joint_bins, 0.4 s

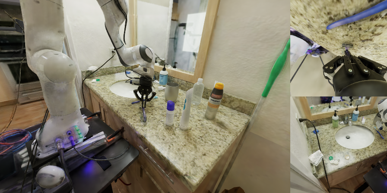R joints 3 10 -13 -140 -30 115 139, 323 -172 35, -53 -39 -76, 71 -68 -15, 11. Camera -101 -568 383, 66 60 -45, 68 -74 1

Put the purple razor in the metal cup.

130 117 131 137 132 108 124 1
